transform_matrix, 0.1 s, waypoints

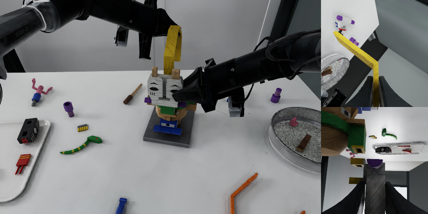R 388 -62 180, 18 85 -50, -98 21 0, 20. L 513 -53 271, 38 -81 -45, 61 -15 78, 6. Camera -2 -21 470, 76 1 -65, 0 -100 -1
right matrix: -0.104 -0.978 0.182 0.388 -0.492 0.210 0.845 -0.062 -0.865 -0.001 -0.502 0.180; gripper: 0.020
left matrix: 0.692 0.614 0.380 0.513 0.572 -0.146 -0.807 -0.053 -0.441 0.776 -0.452 0.271; gripper: 0.006

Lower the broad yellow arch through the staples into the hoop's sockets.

right matrix: -0.106 -0.977 0.183 0.386 -0.490 0.212 0.845 -0.062 -0.865 0.000 -0.502 0.166; gripper: 0.000
left matrix: 0.693 0.613 0.380 0.513 0.571 -0.145 -0.808 -0.053 -0.440 0.777 -0.451 0.272; gripper: 0.001
